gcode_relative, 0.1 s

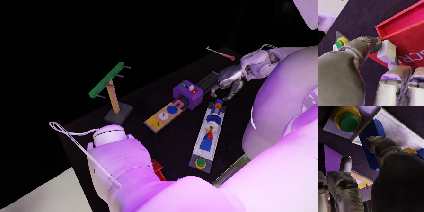R 348 -82 77, -5 18 -98, -95 -31 -1, 31, tips -57 -74 197, -51 -110 196, -28 -77 100, -9 -79 93, 10 -87 83. L 275 401 96, -56 -10 -82, 83 -10 -55, 17, tips -46 83 194, -47 110 195, -23 75 103, -3 77 97, 16 85 87. Camera 59 525 703, 52 -42 -75, -63 -78 -1

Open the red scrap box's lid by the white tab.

T1 G91 G1 X0.0 Y0.0 Z0.0 A0.0 B0.0 C0.0 S34.0
T2 G91 G1 X3.9 Y-0.5 Z2.0 A0.3 B2.4 C0.1 S11.8
